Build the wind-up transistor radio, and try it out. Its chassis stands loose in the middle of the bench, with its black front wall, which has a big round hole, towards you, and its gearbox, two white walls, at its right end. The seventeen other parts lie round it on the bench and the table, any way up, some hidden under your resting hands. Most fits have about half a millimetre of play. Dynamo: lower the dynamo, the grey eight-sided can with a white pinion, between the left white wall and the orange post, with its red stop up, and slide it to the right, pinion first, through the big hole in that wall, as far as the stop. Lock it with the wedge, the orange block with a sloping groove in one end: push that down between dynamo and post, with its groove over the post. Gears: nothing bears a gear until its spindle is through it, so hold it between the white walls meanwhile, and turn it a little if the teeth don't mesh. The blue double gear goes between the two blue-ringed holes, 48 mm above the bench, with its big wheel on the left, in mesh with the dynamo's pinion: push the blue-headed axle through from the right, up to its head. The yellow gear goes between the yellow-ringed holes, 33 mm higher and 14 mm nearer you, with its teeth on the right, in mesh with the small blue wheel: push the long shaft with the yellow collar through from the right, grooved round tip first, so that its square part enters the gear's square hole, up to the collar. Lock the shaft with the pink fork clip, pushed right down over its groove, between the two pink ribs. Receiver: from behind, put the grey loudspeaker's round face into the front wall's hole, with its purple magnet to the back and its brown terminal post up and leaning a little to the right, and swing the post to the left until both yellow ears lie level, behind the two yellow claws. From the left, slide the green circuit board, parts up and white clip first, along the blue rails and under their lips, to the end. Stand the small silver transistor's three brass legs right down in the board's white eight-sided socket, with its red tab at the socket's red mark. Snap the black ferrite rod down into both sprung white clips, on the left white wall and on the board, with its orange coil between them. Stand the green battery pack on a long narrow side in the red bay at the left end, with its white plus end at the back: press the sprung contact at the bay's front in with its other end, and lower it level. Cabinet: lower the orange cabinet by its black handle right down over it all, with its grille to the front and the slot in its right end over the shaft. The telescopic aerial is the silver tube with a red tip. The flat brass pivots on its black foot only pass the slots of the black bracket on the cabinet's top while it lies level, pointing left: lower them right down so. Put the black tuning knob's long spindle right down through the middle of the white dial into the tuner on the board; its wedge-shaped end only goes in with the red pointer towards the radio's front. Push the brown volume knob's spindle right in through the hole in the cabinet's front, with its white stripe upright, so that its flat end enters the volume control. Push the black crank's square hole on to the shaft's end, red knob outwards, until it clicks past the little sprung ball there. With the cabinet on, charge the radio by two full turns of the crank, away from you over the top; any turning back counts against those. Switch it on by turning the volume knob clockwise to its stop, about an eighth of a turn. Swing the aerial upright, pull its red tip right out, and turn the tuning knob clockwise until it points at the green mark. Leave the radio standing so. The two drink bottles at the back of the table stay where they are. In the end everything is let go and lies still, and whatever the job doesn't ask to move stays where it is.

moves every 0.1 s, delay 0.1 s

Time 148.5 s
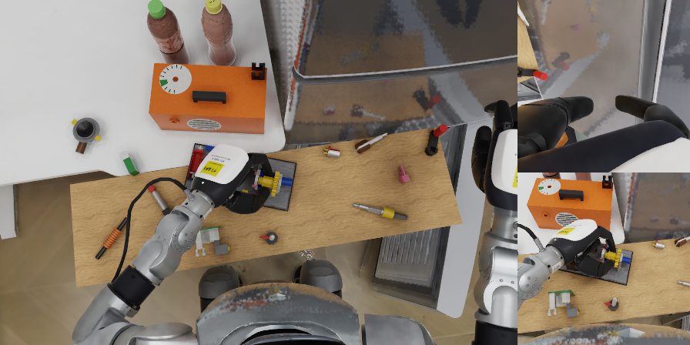C579 R594657301499563577499423563024e580655199 L506706287576565494518488598021e438668221

R496534495489497513507
R495538495490497513505
R492542493490497513510
R491543491490497514510
R491541490490497514507
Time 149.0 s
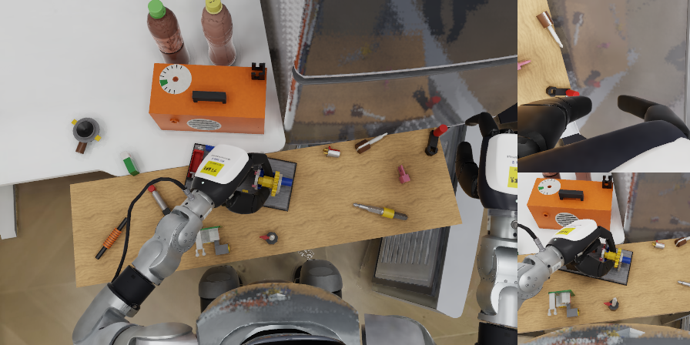C579 R592672299485573567509434574032e580654198 L506706287576565494518488598021e438668221

R489541489490498515508
R487541487490498515508
R487539487491498515507
R485538485491497515505
R484537483491498516505
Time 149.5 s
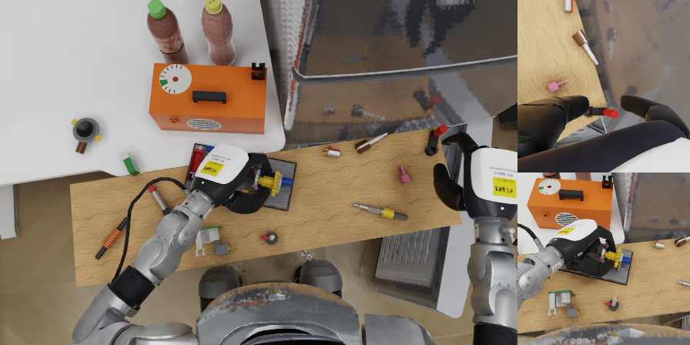C579 R589689293469578555517448583036e579655198 L506706287576565494518488598021e438668221

R483534484491498516500
R482533482491498516500
R481533480491498517500
R481530481493499516500
R480529480493499517500
